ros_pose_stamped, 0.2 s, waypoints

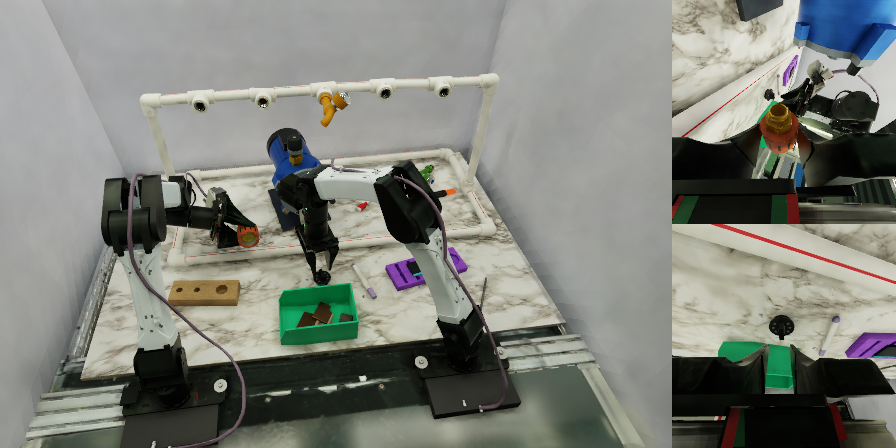R 275 -27 64, 2 2 -100, 24 -97 -2, 30. L 367 154 114, 8 -93 -36, 15 -34 93, 52. Camera -425 22 886, 71 -9 -70, -12 -99 0
right_pose: {position: {x: 0.2748, y: -0.0270, z: 0.0637}, orientation: {x: -0.993, y: -0.119, z: -0.012, w: 0.009}}
right_gripper: {position: 0.0297}
left_pose: {position: {x: 0.3674, y: 0.1537, z: 0.1139}, orientation: {x: 0.820, y: 0.084, z: -0.010, w: 0.566}}
left_gripper: {position: 0.0518}

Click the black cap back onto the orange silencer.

right_pose: {position: {x: 0.2757, y: -0.0286, z: 0.0521}, orientation: {x: -0.993, y: -0.115, z: -0.001, w: 0.003}}
right_gripper: {position: 0.0302}
left_pose: {position: {x: 0.3673, y: 0.1536, z: 0.1140}, orientation: {x: 0.820, y: 0.084, z: -0.010, w: 0.567}}
left_gripper: {position: 0.0106}
